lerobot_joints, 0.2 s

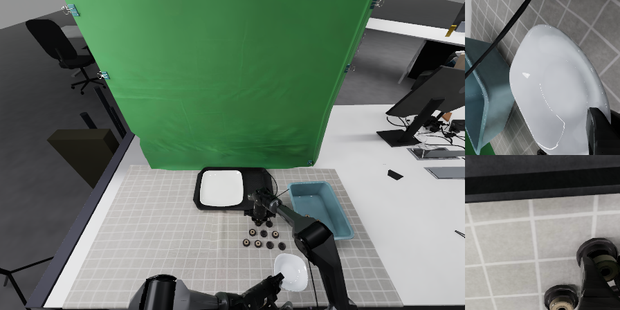R joints 29 125 -96 0 66 35, 369 -81 27, -3 -2 -100, -8 -100 2, 21. L joints -88 101 -50 95 22 -26, 106 -123 83, 40 -63 -66, -37 55 -75, 3. Camera -48 33 923, 69 1 -72, 0 -100 -2
{"right_j1.pos": 29.5, "right_j2.pos": 125.4, "right_j3.pos": -96.1, "right_j4.pos": 0.0, "right_j5.pos": 66.2, "right_j6.pos": 35.2, "right_grip.pos": 21, "left_j1.pos": -87.8, "left_j2.pos": 101.3, "left_j3.pos": -50.2, "left_j4.pos": 95.3, "left_j5.pos": 21.6, "left_j6.pos": -25.9, "left_grip.pos": 3}

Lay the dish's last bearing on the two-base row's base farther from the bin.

{"right_j1.pos": 29.3, "right_j2.pos": 125.6, "right_j3.pos": -95.0, "right_j4.pos": -0.1, "right_j5.pos": 64.4, "right_j6.pos": 35.0, "right_grip.pos": 7, "left_j1.pos": -87.8, "left_j2.pos": 101.3, "left_j3.pos": -50.2, "left_j4.pos": 95.3, "left_j5.pos": 21.6, "left_j6.pos": -25.9, "left_grip.pos": 0}
